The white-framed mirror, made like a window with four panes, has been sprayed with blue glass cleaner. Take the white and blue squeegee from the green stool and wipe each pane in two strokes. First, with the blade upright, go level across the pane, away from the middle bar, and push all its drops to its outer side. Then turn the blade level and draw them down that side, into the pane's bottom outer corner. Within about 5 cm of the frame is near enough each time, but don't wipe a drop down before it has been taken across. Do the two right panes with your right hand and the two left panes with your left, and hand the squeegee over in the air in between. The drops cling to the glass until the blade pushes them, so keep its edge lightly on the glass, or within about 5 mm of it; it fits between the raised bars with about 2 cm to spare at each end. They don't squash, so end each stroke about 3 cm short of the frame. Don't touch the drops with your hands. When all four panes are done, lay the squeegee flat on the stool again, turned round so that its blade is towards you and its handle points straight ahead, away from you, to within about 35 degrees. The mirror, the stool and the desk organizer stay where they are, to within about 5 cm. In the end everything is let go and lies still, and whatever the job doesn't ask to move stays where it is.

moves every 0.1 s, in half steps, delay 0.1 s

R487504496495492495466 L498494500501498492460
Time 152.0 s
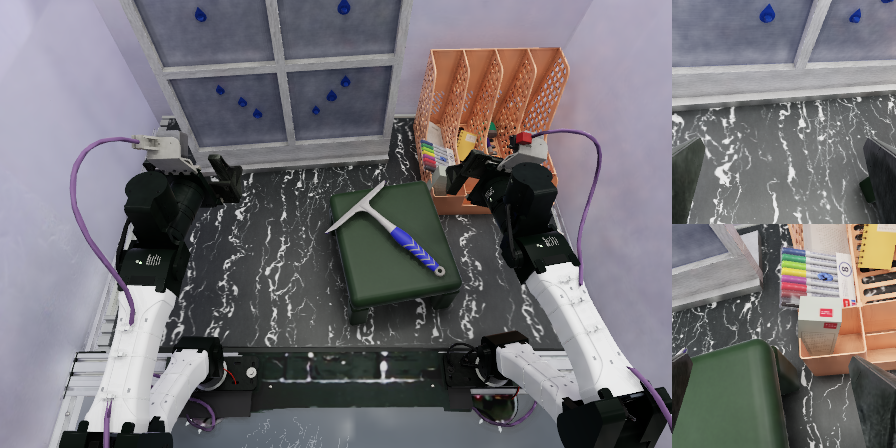C560 R567667378492527596595531499090 L441656373516514598597480487091

R472506493492484489466 L496490499499496484460
R435512477481462475475 L489474498501490461470
R400510463475440460500 L483458497502484443500
R379508444473420452500 L481442493505482424500
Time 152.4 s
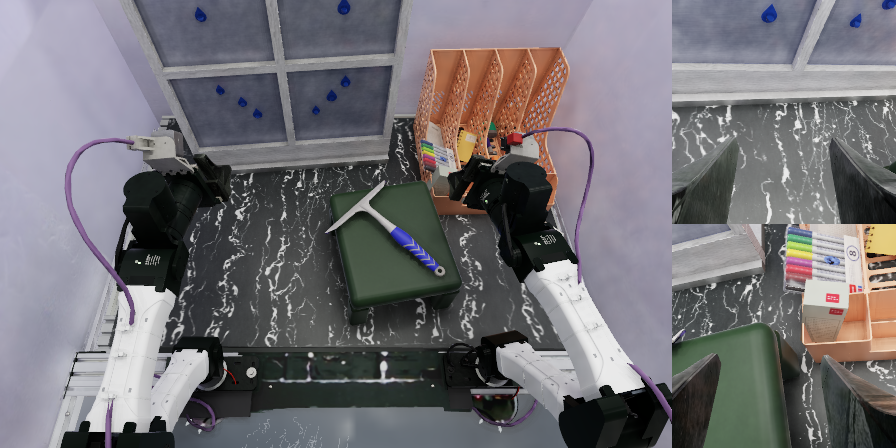C560 R562670376486533593596526506056 L440656373514514598596472490051

R377518432473412448500 L482426491510482415500
R386526418472408446500 L484414489513484410500
R389526410472406446500 L487404486517488412500
R410524414478416455500 L492402487518492418500
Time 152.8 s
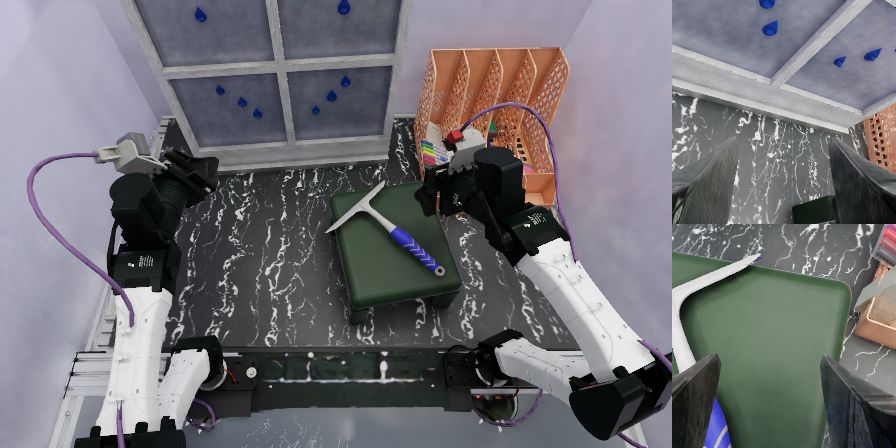C560 R541672367456554572587506548056 L434652373505511599577436503050

R427526421481426463500 L494408487519494426500
R461532442487448474500 L500418488518498442500
R479532461493466483500 L504428489517500456500
R492516479499480492500 L506436489516502475500
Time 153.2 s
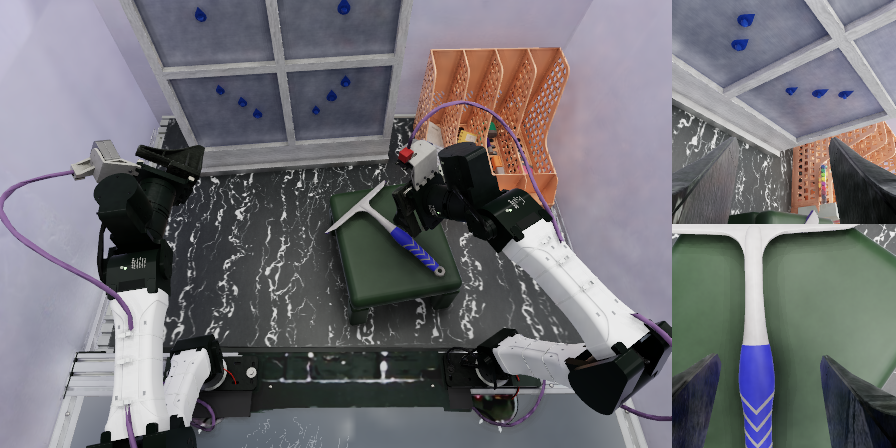C560 R532676358447566553571500571056 L433647372501508600554416506050

R494508487501488496500 L508440490516502485500
R494504489500492498500 L507448491515502493500
R496504490500494498500 L507450491514502498500
R496502490500494498500 L505452491514502500500
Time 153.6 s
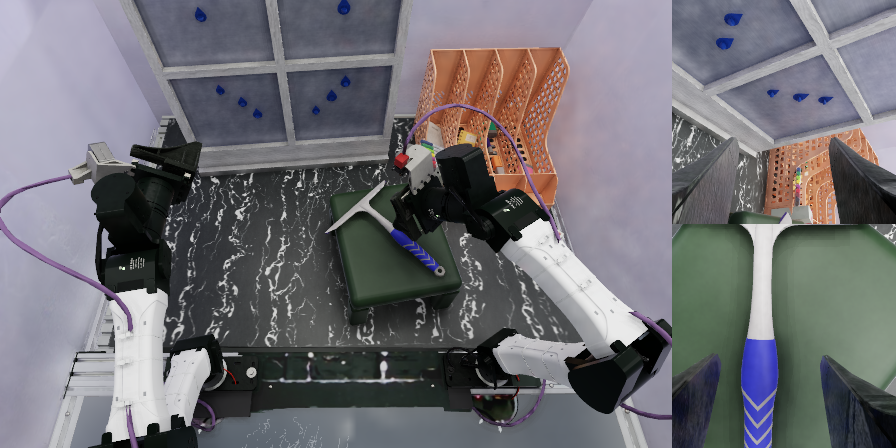C560 R532677358446566552569499573056 L433645372501507600548413505050

R496502490500494498500 L505452491514502500500
R496502490500494498500 L505458491512502500500
R497502492 L505470493510502500500
R499502496 L502486498
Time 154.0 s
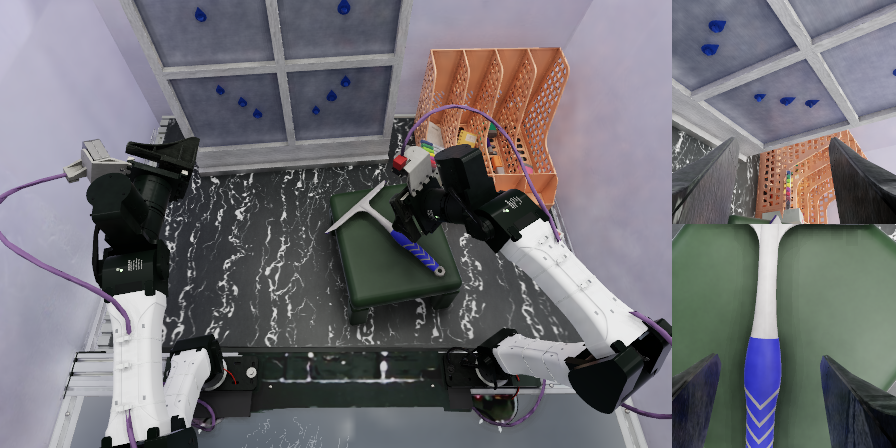C560 R532677357445567550567499574056 L434639371502501600548412500050

hold
L500504502
L498506502
L498508502
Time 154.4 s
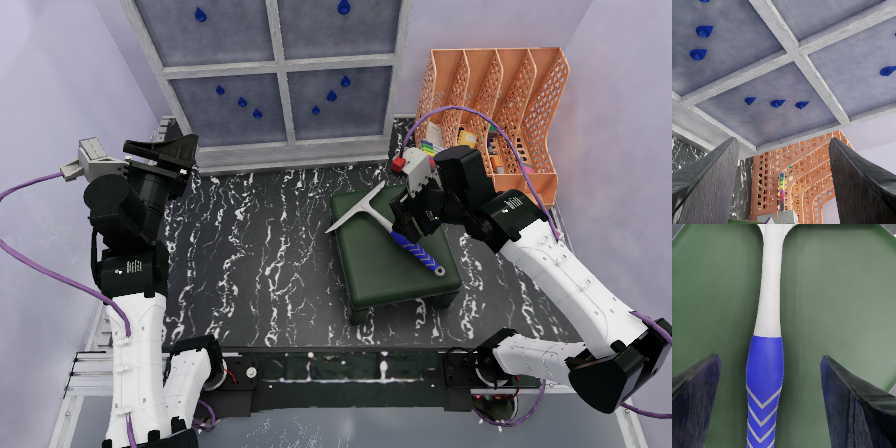C560 R532677356445567550566498575056 L434638371502499600548412498050

L498508502
L498508502
L498508502
L498508502
L498506502
L500506502
L500506502
L500504500
L500506502
L500506502
L500506502
L500504500
R499504506505508503500 L500504500
R500508510507514505500 L500504500
R496534511509520507500 L500504502
R488550512512522510500
R486560511510516508500
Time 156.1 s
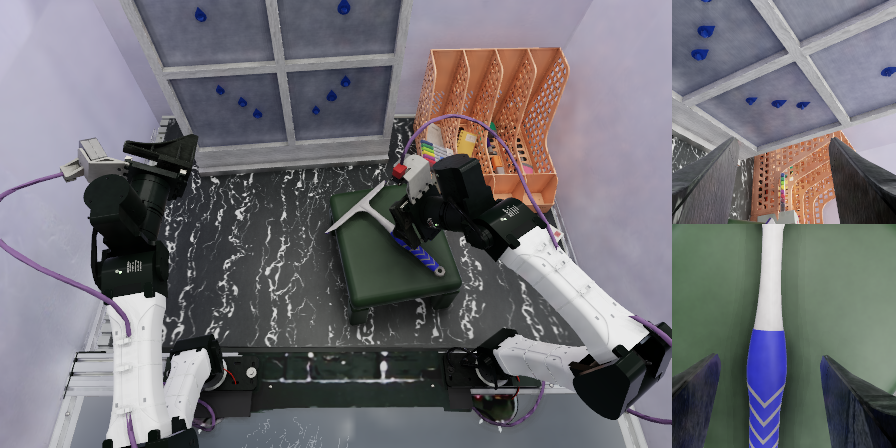C560 R532682355447567551568498573056 L434638371502500600548412499050

R488554512507510507500
R489530518507506507500
R491516518507506505500
R490504514505504505500
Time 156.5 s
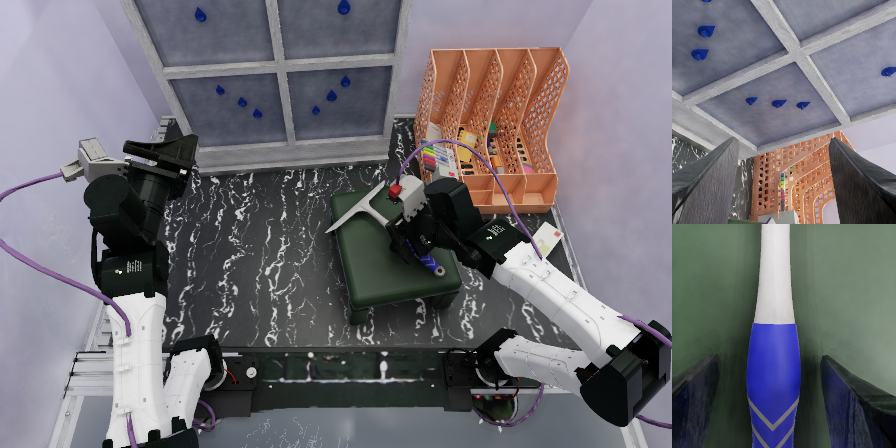C560 R532694353449568552570499571056 L434638371502500600548412499050

R490500510503500504500
R490496510
R492496510
R492496510
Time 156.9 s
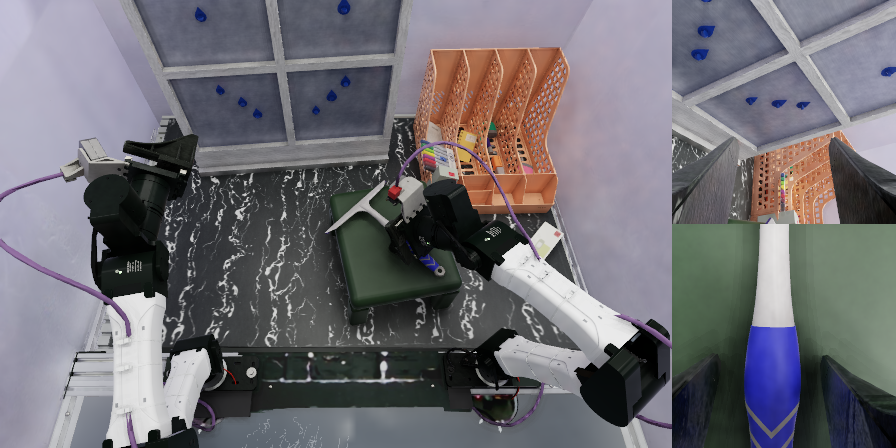C560 R532695354448568552570499571056 L434638371502500600548412499050

R492496510
R492496510
R492496510
R493496509
R493498507
R495500507
R497500505
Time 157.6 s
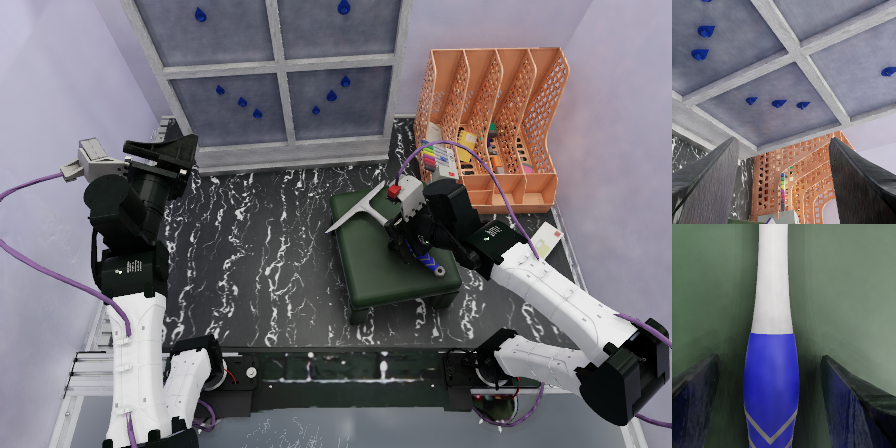C560 R531695354448567553570498571056 L434638371502500600548412499050

hold
R500496500
R500496500
hold
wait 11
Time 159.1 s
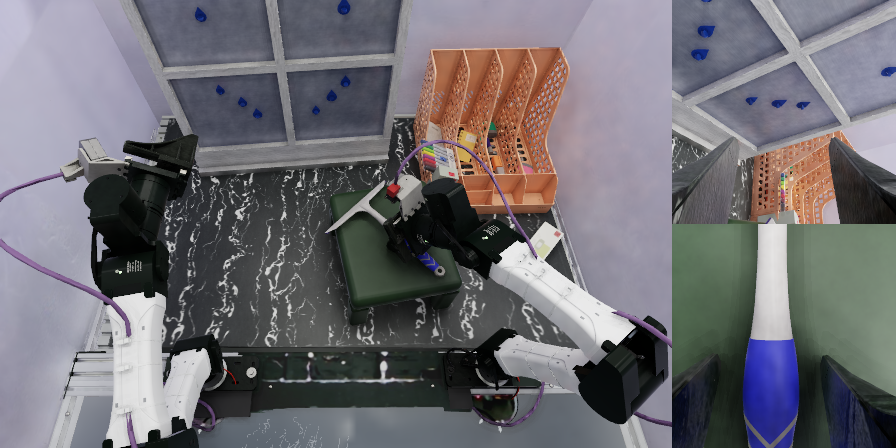C560 R531694355448567553571499571056 L434638371502500600548412499050

R500500498500500500460
R500500498500500500460
R500500498500500500460
R502500498500500500473
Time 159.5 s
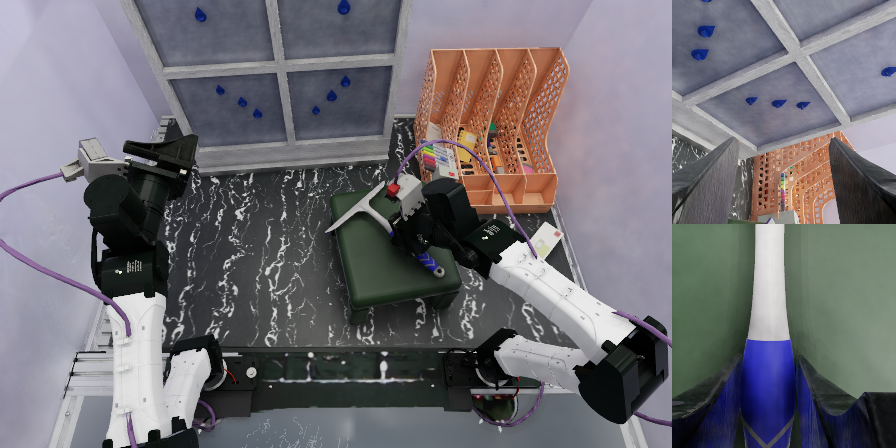C560 R531694355448567553571499571028 L434638371502500600548412499050

R502500500500502500473
R500500500500500500473
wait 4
R508486497499500494490
R513470494496500490490
R504424522517490483490
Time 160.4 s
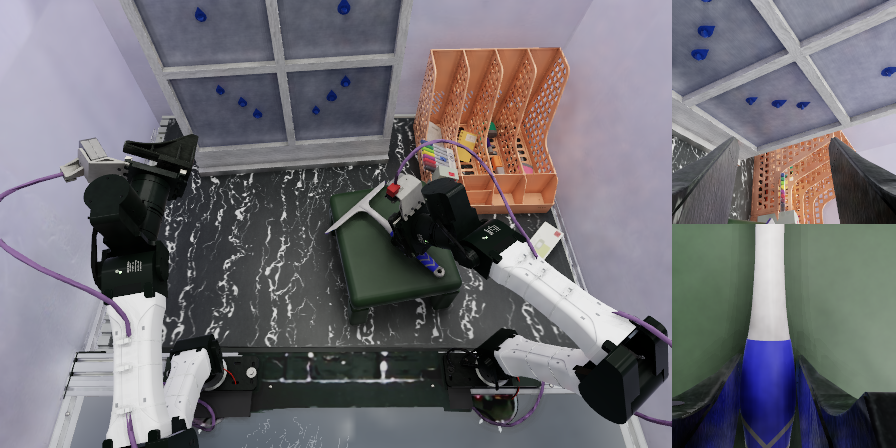C560 R531693354448568552570499571028 L434638371502500600548412499050

R493386554536480475490
R473366600565470466490
R462366629582464459490
R459382635587462452490
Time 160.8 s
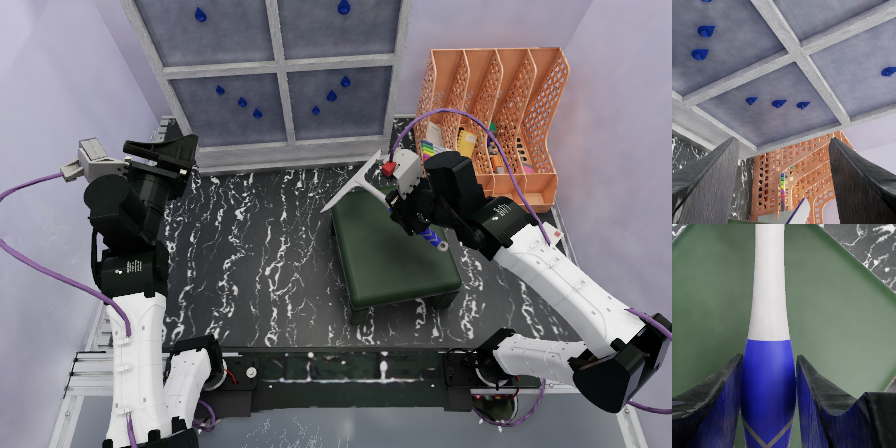C560 R528675362447560560564481574028 L434638371502500600548412499050

R457386635589464450490
R454374632591468450490
R453364628591470452490
R453352624593476451490
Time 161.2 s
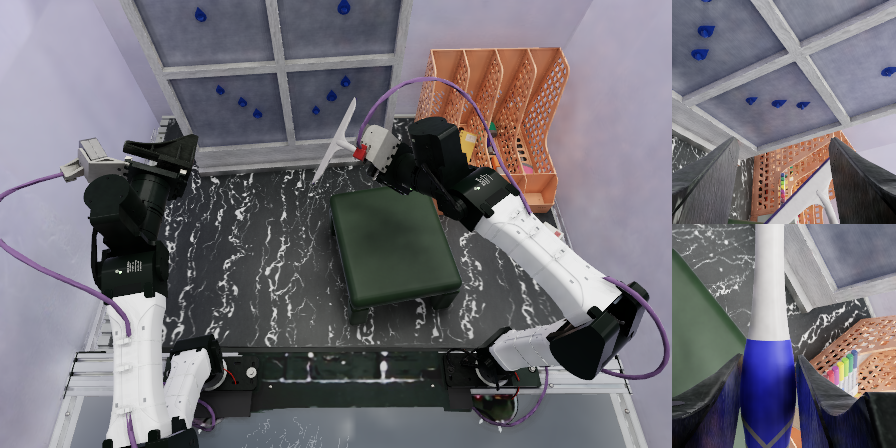C560 R520658382447545572540439568028 L434638371502500600548412499050

R454344622595482453490
R456338617597488451490
R454334611599494450490
R456332607597500453490
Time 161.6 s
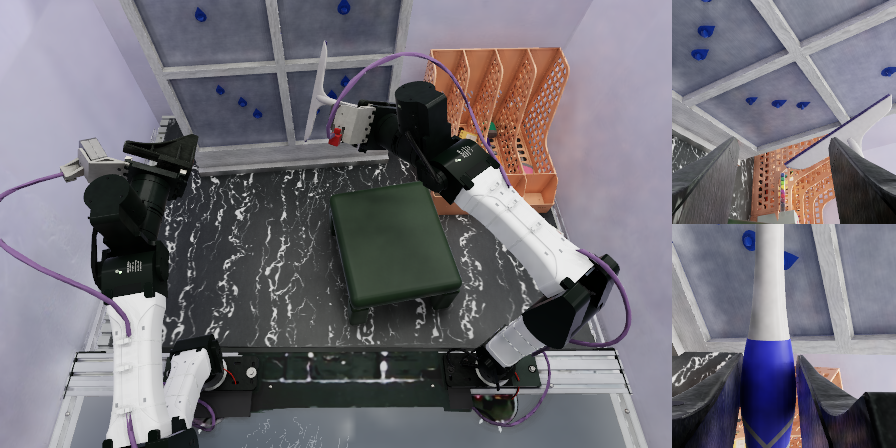C560 R513640397447528580521413545028 L434638371502500600548412499050

R459334603597506453490
R467372593575510467490
R476410583555512478490
R487448563533510490490
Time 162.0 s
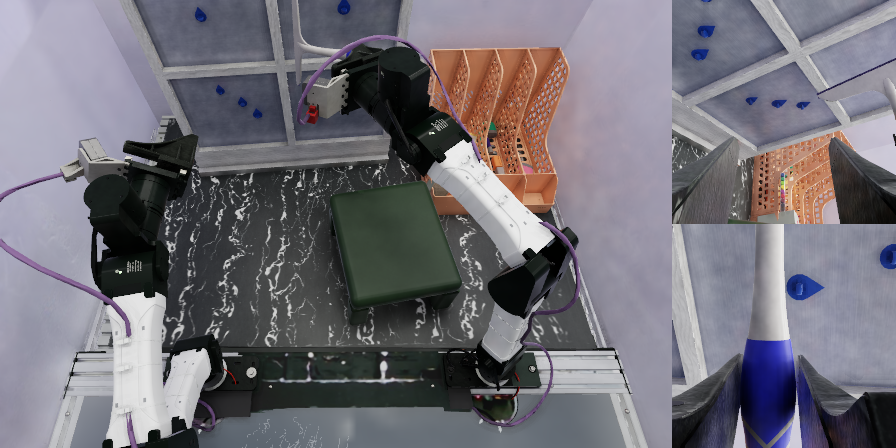C560 R505620413449504586502400506028 L434638371502500600548412499050

R496470549520508497490
R508478533512508500490
R512478520510506500490
R513480516510506500490
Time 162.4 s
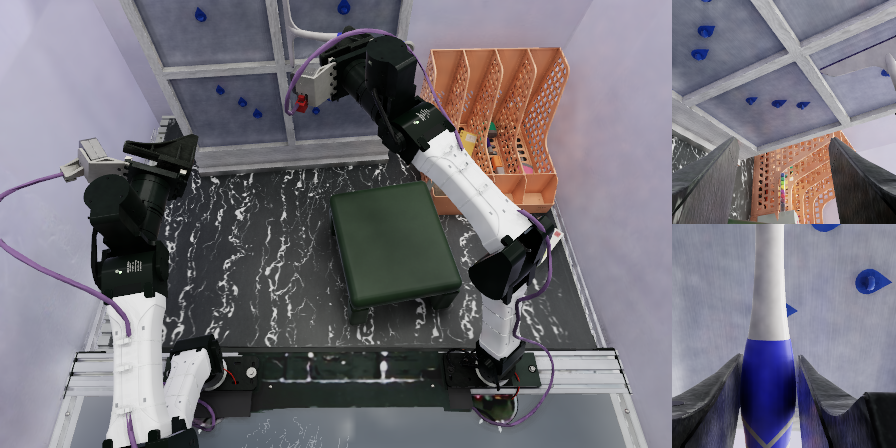C560 R502618417450501586501400501028 L434638371502500600548412499050

R513486516508506499490
R513490516508506499490
R513490516508506499490
R511494514506506499490
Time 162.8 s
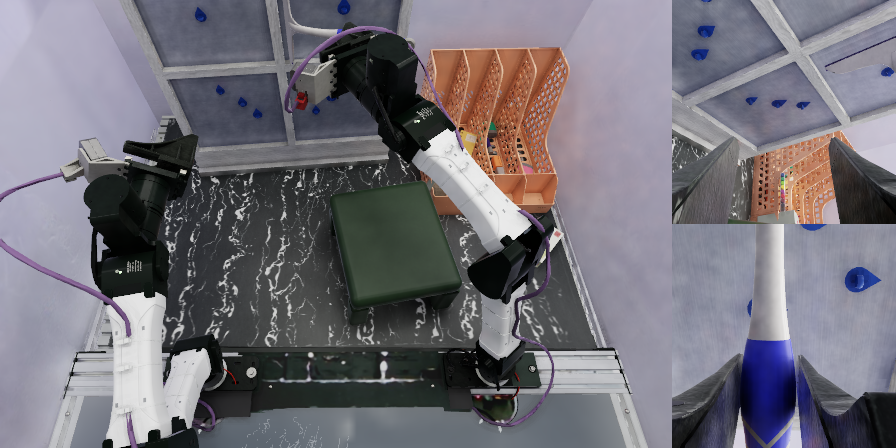C560 R503617417450500587500400500028 L434638371502500600548412499050

R510496512504504501490
R505494507
R502492502
R500492498
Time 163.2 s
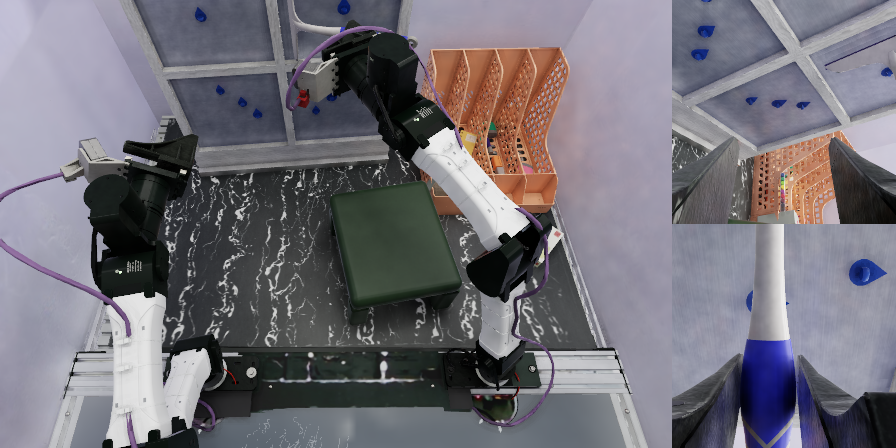C560 R504617419452498588500400498028 L434638371502500600548412499050

R500494498
hold
hold
hold
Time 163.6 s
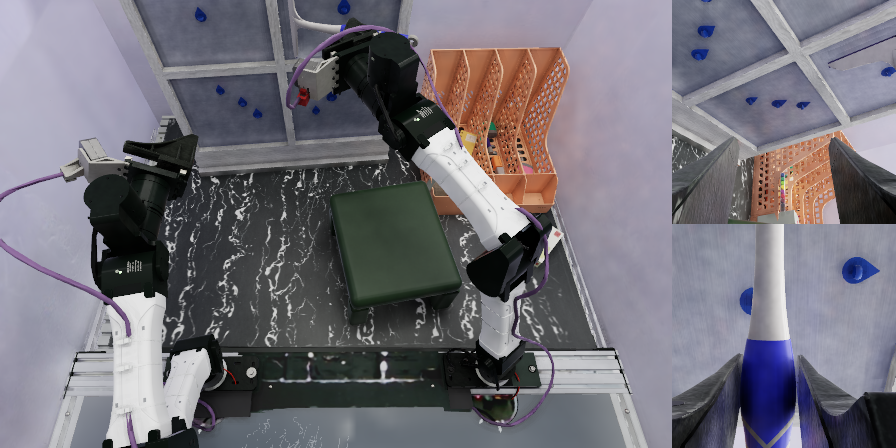C560 R504616419452498588501400498028 L434638371502500600548412499050

R493506509498498498490
R489510520
R487512529
R486524535493498495490
R489528530493500493490
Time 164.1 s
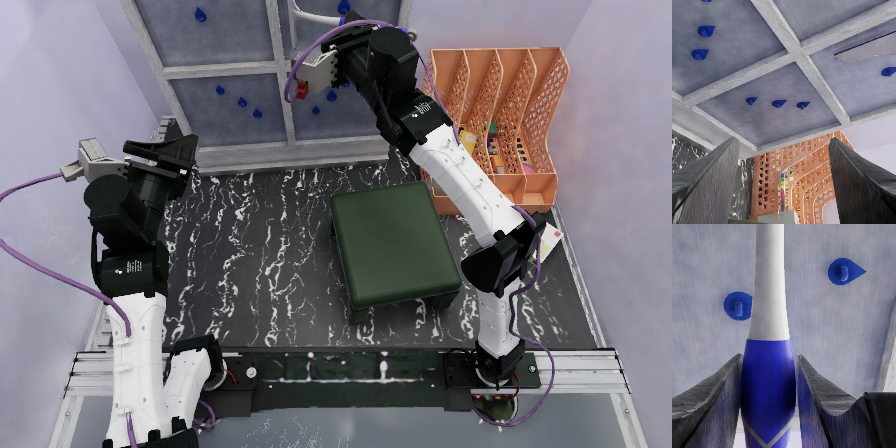C560 R503614422453494588503400495028 L434638371502500600548412499050

R494524523493500493490
R512514508495504495490
R528502499498508498490
R560500494500516500490
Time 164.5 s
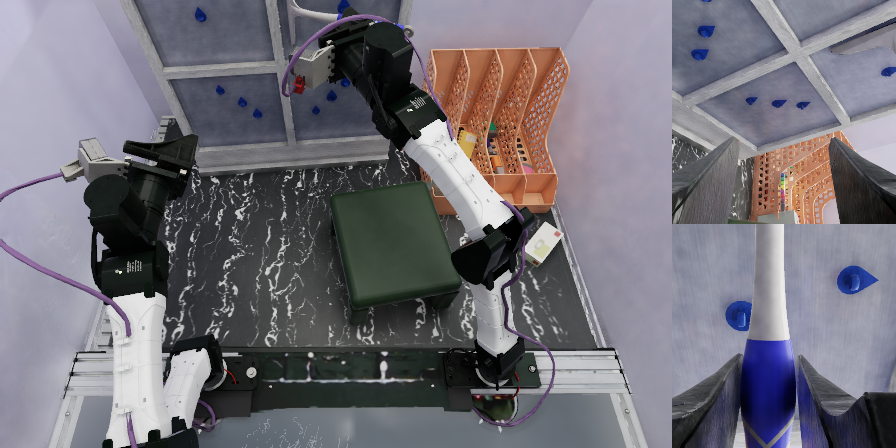C560 R502615425453495588502400495028 L434638371502500600548412499050

R590500492500524500490
R620496487500532500490
R634472479505534503490
R640466474505536505490
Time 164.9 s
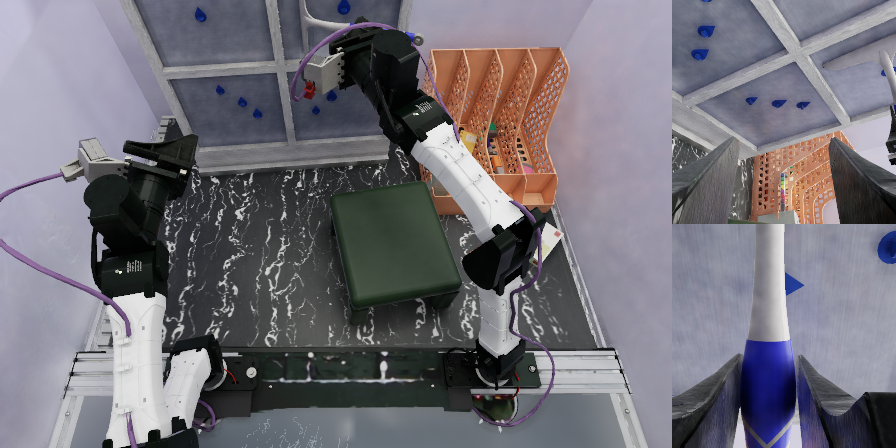C560 R510620426459499591499400498028 L434638371502500600548412499050

R635470472505536505490
R627476472505534503490
R619484473503534504490
R609486475503530504490
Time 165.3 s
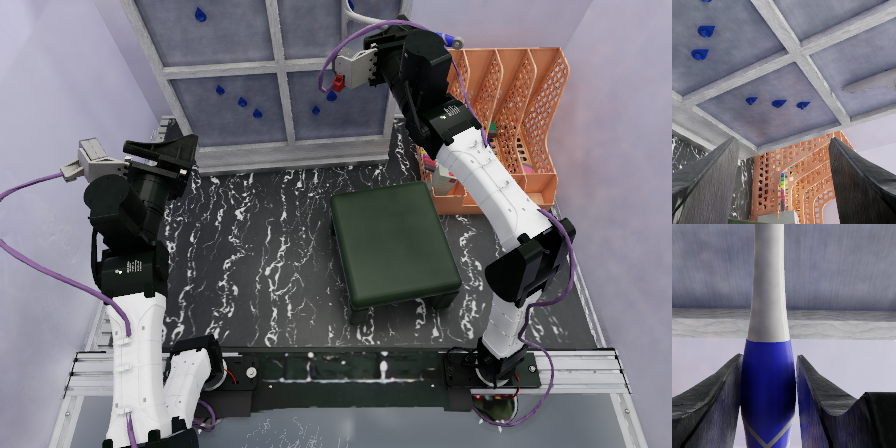C560 R528618424474498597500400497028 L434638371502500600548412499050

R601486476502528502490
R579488478502522502490
R561488479502516502490
R539490481502510502490
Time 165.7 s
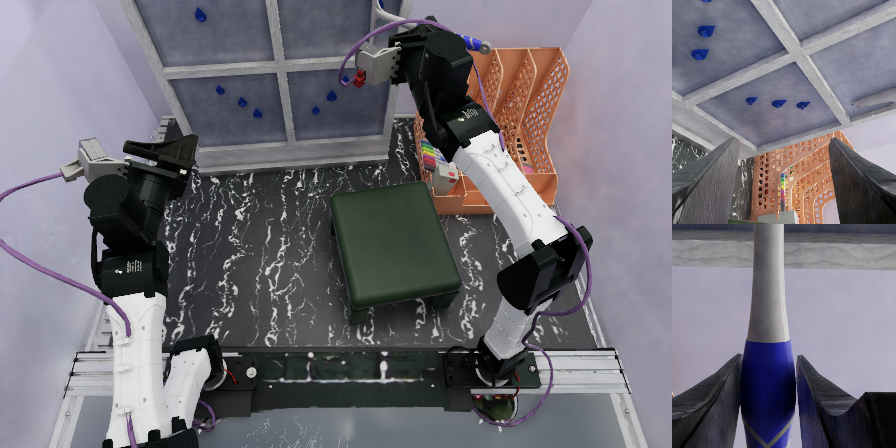C560 R540617423485498599499400497028 L434638371502500600548412499050

R527490481500506502490
R521492456501506506490
R516492428502506510490
R496492407499500541490
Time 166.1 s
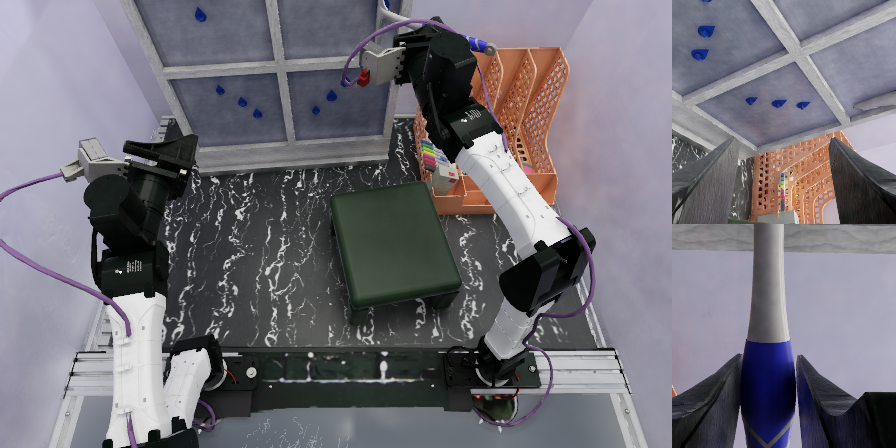C560 R543618422487498599499400498028 L434638371502500600548412499050

R474482395500494571490
R442472415501486599490
R427482440499484612490
R425490468500486616490
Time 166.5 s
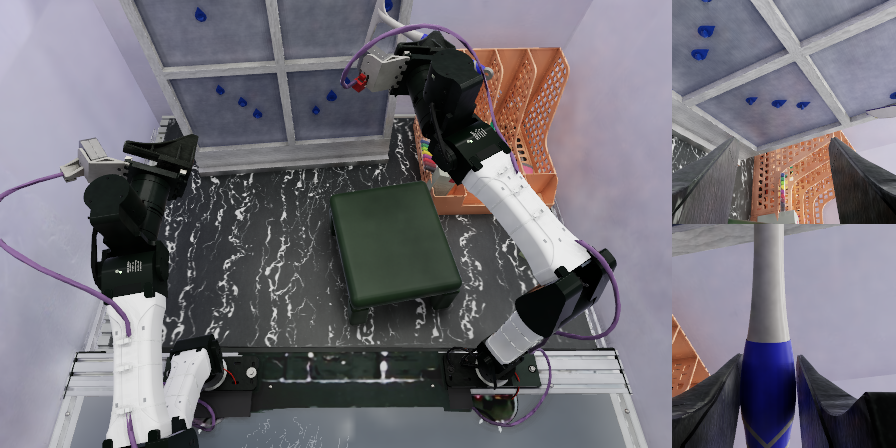C560 R538615410486494599526404498028 L434638371502500600548412499050

R424490485500490616490
R418482494505490619490
R411484503505488619490
R407486504506484619490
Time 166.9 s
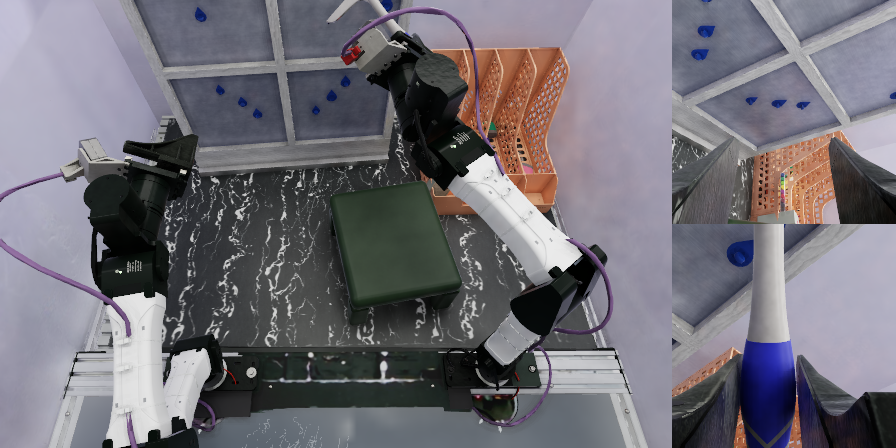C560 R527613407486485598571429499028 L434638371502500600548412499050

R407484504506482617490
R408482508508482614490
R409480514509480612490
R426498531508484582490
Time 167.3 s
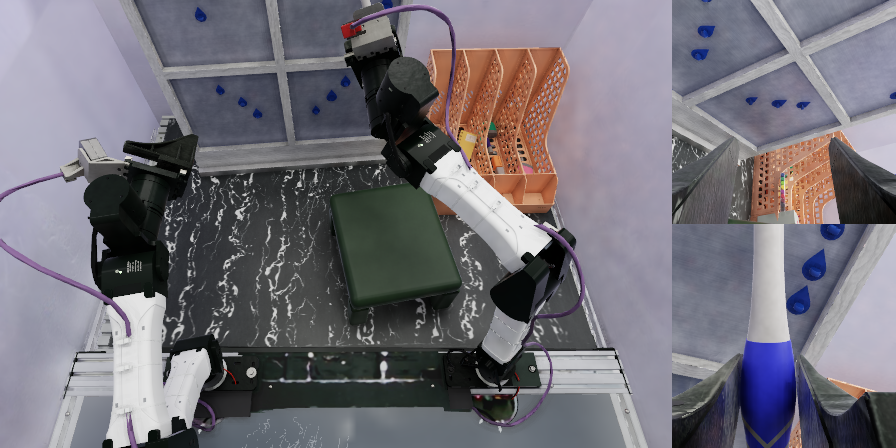C560 R512610410491473596598480504028 L434638371502500600548412499050

R443518546507488552490
R465534545502494522490
R478536538499496506490
R489524520
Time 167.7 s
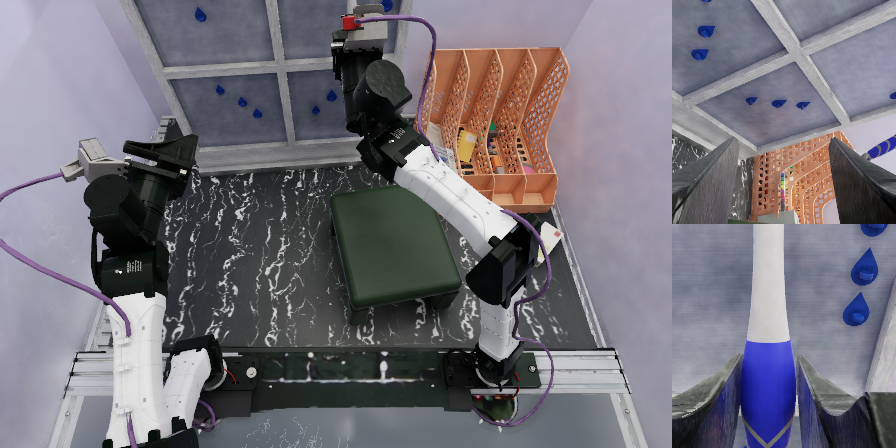C560 R505614416494470595600499506028 L434638371502500600548412499050

R496508511
R496500503
R492502501498494500490
R490504500498494500490
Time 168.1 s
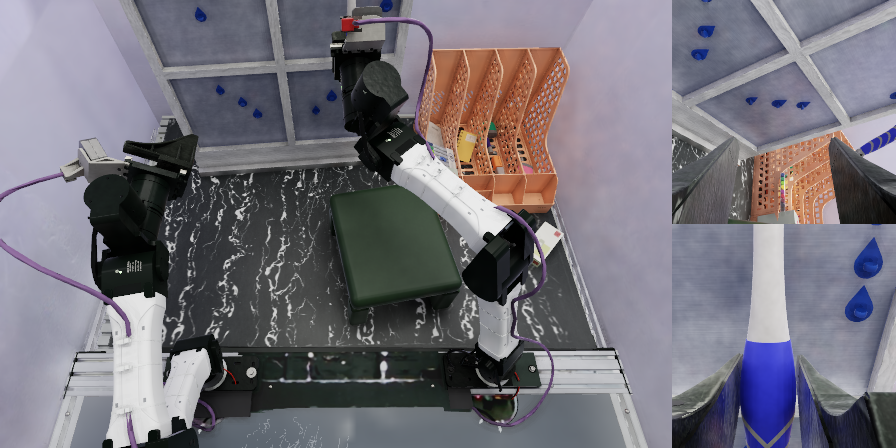C560 R506615418495469595600499505028 L434638371502500600548412499050

R490506502498494500490
R490508502498494498490
R490510502498496498490
R494510503
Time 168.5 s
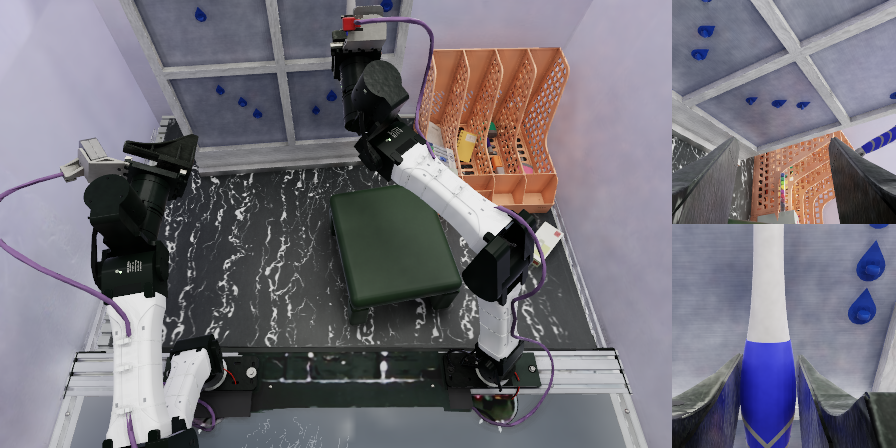C560 R505614417494469595600501507028 L434638371502500600548412499050

R496510503
R496510503
R498510502
R498508502
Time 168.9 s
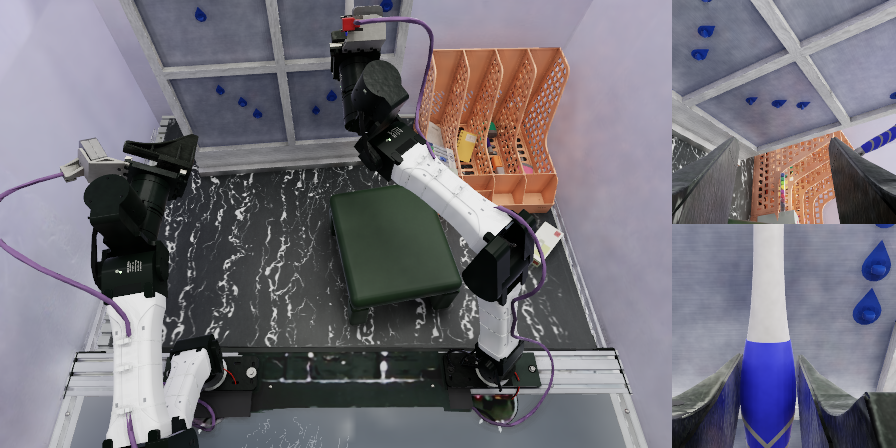C560 R505614418493469595600500507028 L434638371502500600548412499050

R500506502
R500506502
R500504502
R500504502
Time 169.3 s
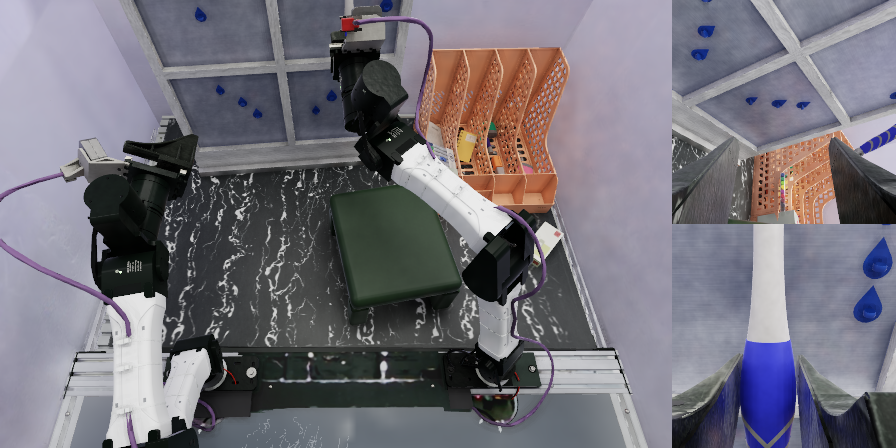C560 R505615418493470595600500507028 L434638371502500600548412499050

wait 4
R500516510491502497490
R497528519483502497490
R495526527486502498490
R495516529490500500490
R500506522496500503490
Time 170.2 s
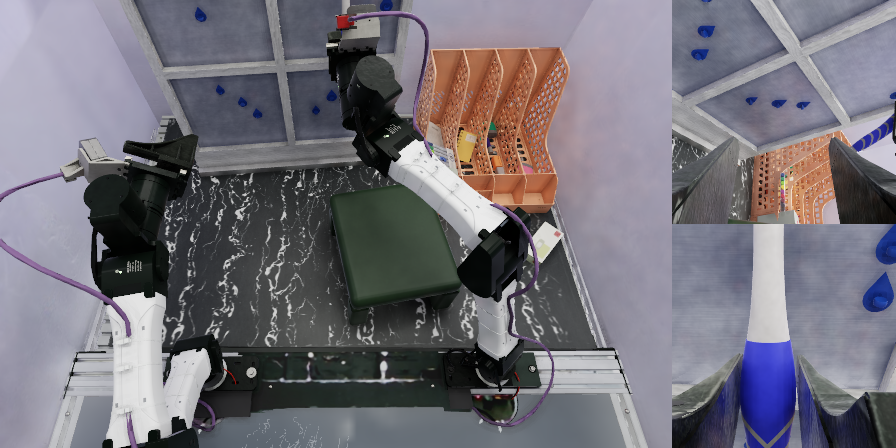C560 R503619421492475597600498507028 L434638371502500600548412499050

R502494514501500504490
R506488501505500507490
R508482490506500511490
R508508486504500511490
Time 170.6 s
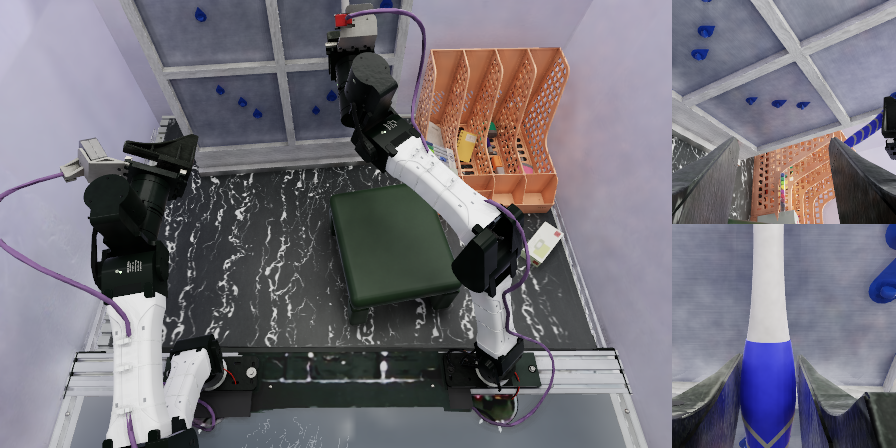C560 R504622424493478597600497506028 L434638371502500600548412499050

R505538485500500514490
R505564481496500511490
R504566475496500511490
R505560471496500511490
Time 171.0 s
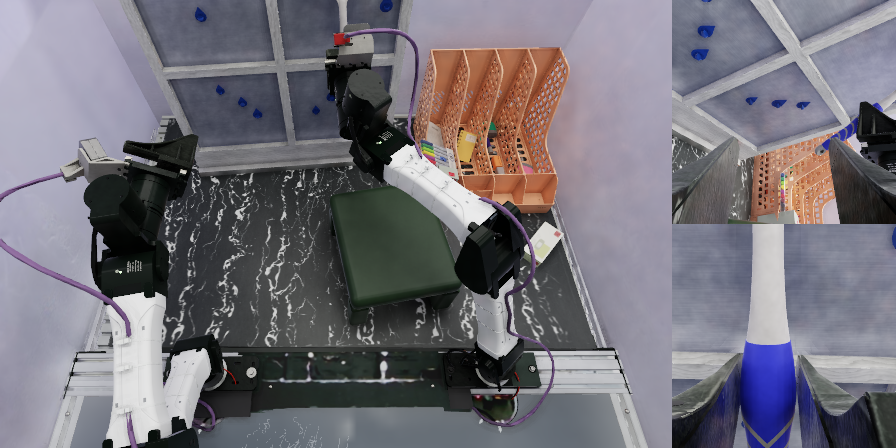C560 R503634425493482598600498507028 L434638371502500600548412499050

R509554470496502513490
R509550470498502513490
R507550470498502513490
R505550473498502511490
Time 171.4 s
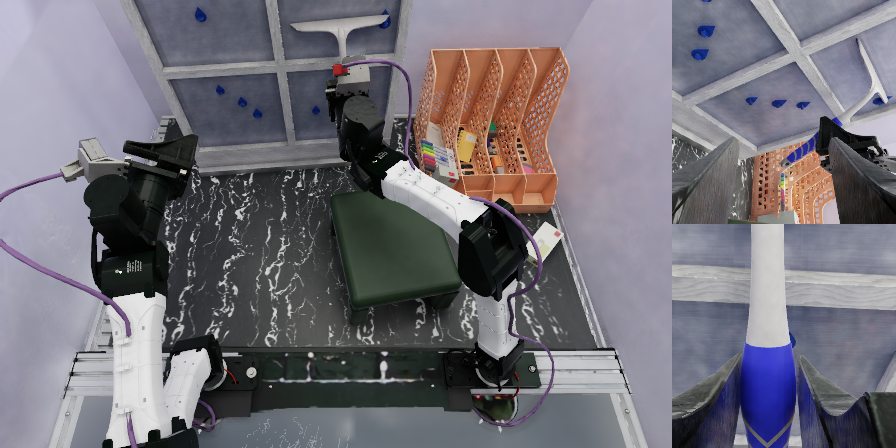C560 R503653424492490599600496507028 L434638371502500600548412499050

R502546475498502511490
R500524478500502510490
R501506480502502512490
R499488482506502511490
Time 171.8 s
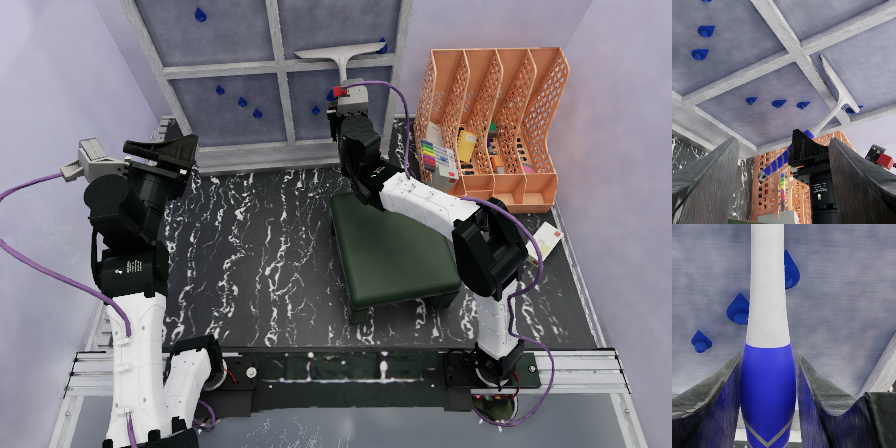C560 R504666423492497600600495507028 L434638371502500600548412499050

R499480484506502509490
R507466456508504513490
R514454429509506517490
R497422403510504543490 L524490496505520530500
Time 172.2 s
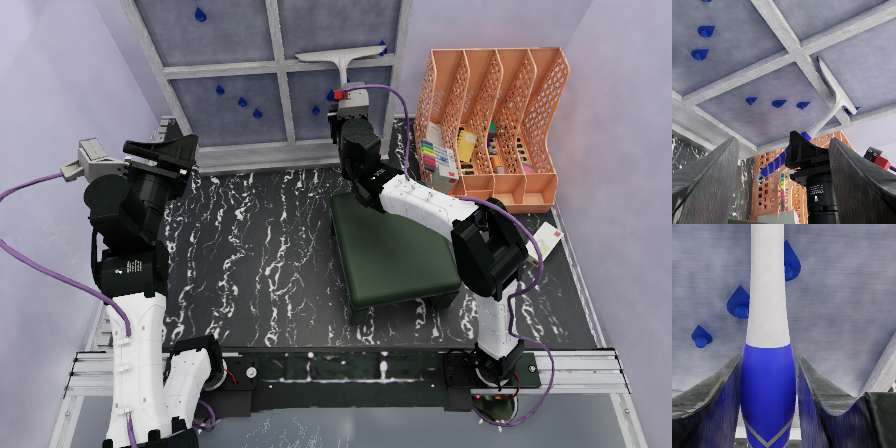C560 R504668420492496600600496507028 L434638371502500600548412499050

R477388392508502568490 L546480494512538559500
R453344405513494595490 L560456483524548577500
R443330417513488609490 L565428476535550585500
R442322433512480616490 L563412467543548584500
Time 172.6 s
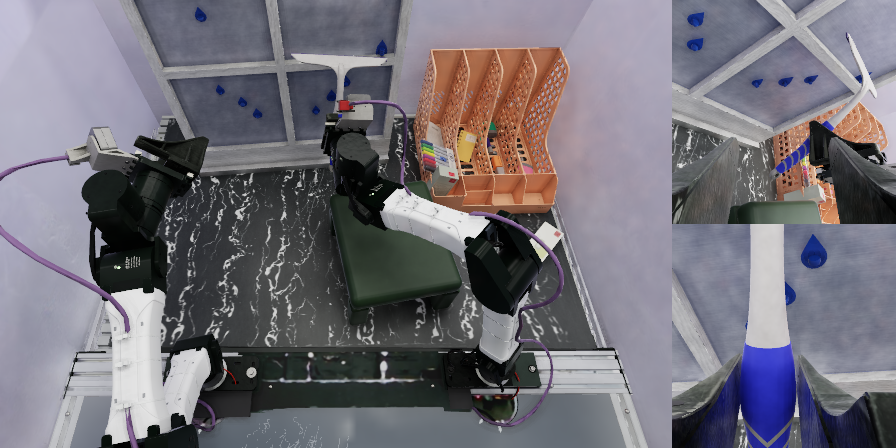C560 R498659409491493599597520510028 L438638371516499599563423489050

R441318439511474620490 L561408465547544581500
R446318434508470616490 L562410461553546584500
R447314428508466614490 L562418461558548587500
R454316421505462611490 L562426459564548588500
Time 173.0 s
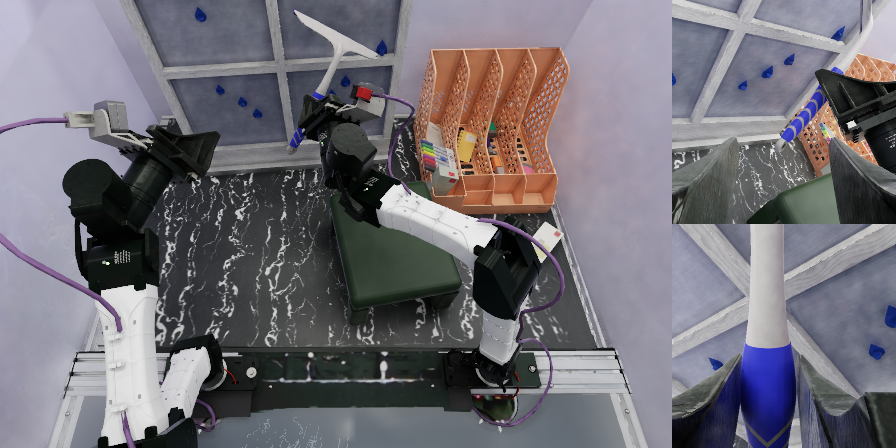C560 R487638403487484598573565521028 L446625367538490592581455462050

R459322418504460607490 L560436459566548588500
R469346424504462591490 L555448468558542575500
R475364429503466577490 L550454475549534562500
R482400444503474550490 L540466485536522542500
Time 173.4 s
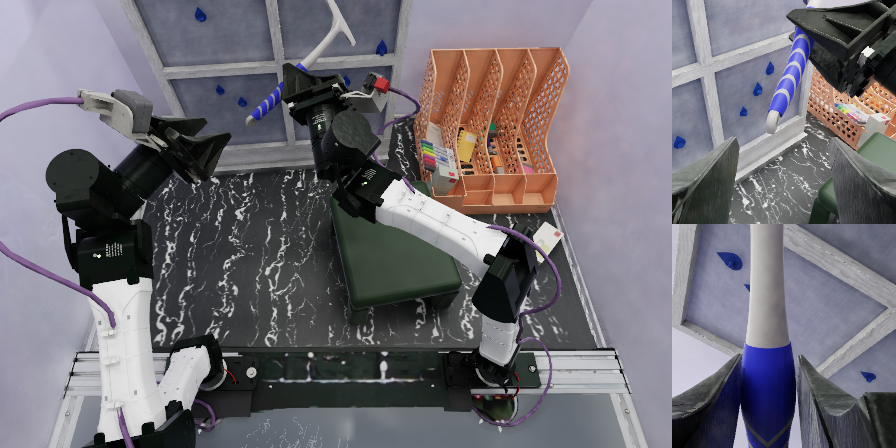C560 R481615394482473595531590531028 L453616363560485578579498439050

R488430457504482532490 L533482494523514526500
R489460470503488516490 L518494499513508516500
R490478477501490508490 L508496501506504509500
R488482480501492504490 L502494500505500507500
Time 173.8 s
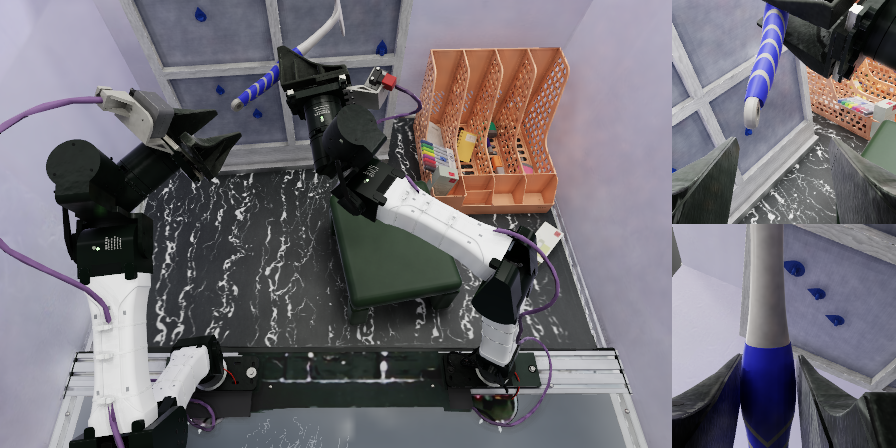C560 R480606390481469593513593534028 L458613362569485571573515433050

R488482480502492502490 L502492498503500506500
R490482479502494502490 L503494495
R490482479502494502490 L503494495
R493484481502494502490 L503498495
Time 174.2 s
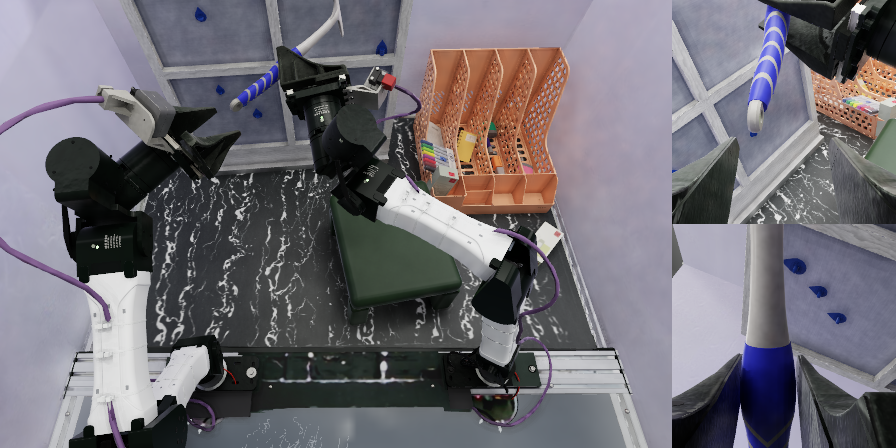C560 R480606390481469593512593534028 L458612362569485571572518433050

R496486487
R501492494 L500504500
R506492497
R506492497
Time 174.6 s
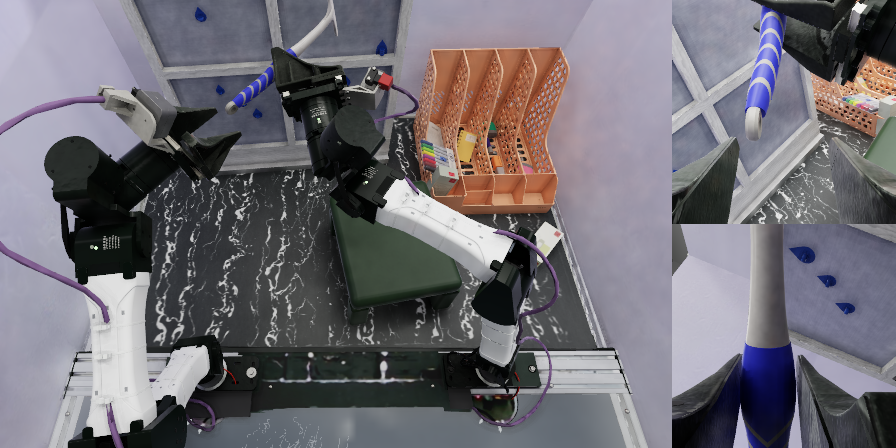C560 R478605388478469592512593534028 L458612362569486571572519433050

R506492497
R506492499
R506492499
R506494499
R506494499
R504496499
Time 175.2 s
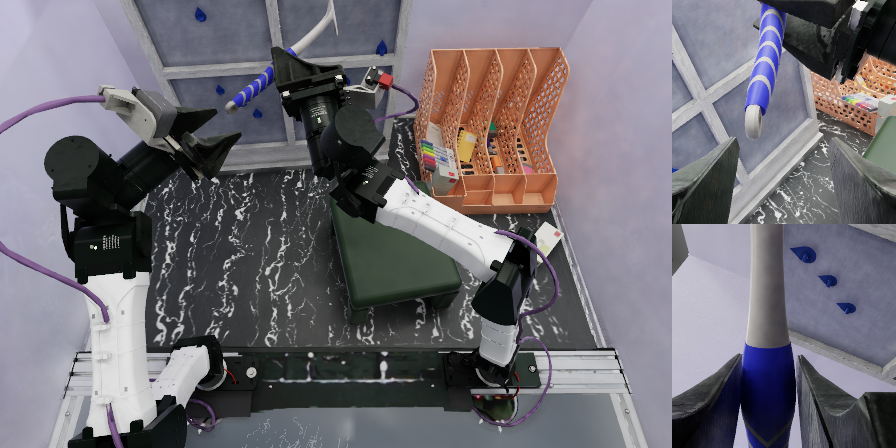C560 R478605388478469592511593534028 L458612362569487571572519433050

R504496499
R504496499
R504496499
R504496499
R504496499
R504496499
R504496499
R504496499
R504496499 L509494507504510501500
R504496499 L519488513507518503500
R504496499 L530488542507528505500
L535492563505534505500
L544498578498522502500
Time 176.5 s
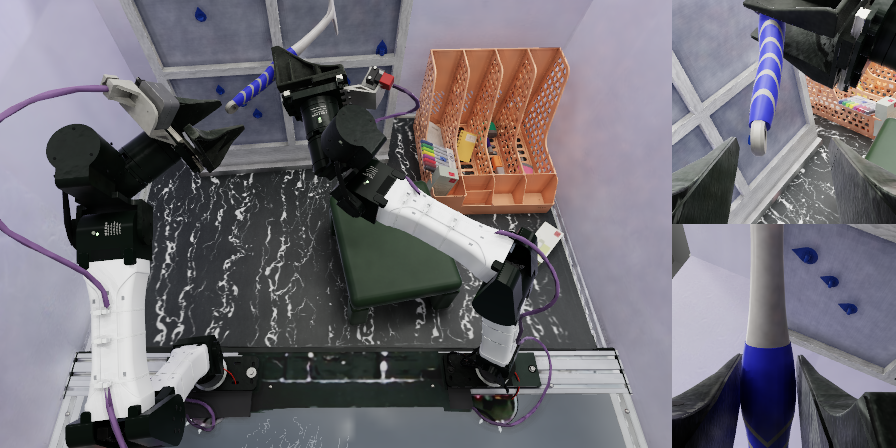C560 R478604388478468592511593535028 L460611366574486566567521429050

L549504581494508499500
L553500558494500499500
L544482533502496500500
L528482520504494499500
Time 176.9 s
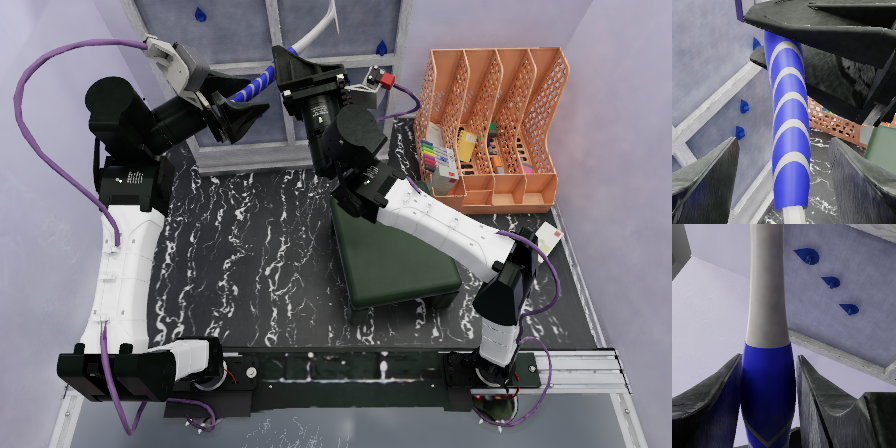C560 R478604387478468592511593535028 L470613378581489558559518421050

L517492517500494500500
L507504515
L500506512496496501500
R496502499 L497506507
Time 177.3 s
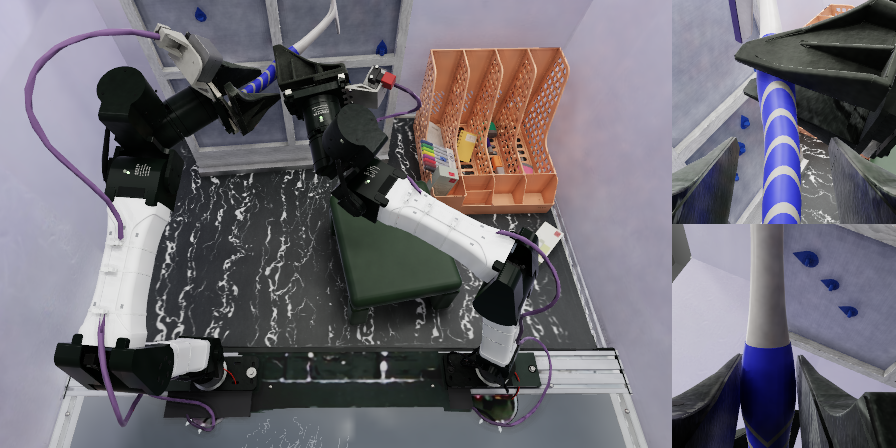C560 R479604388479468592511593535028 L473610380580488558560519422050

R495502497 L497506507
R496502499 L499506506
R496504499 L497506507
R496502499 L497506507
R496502499 L499506504
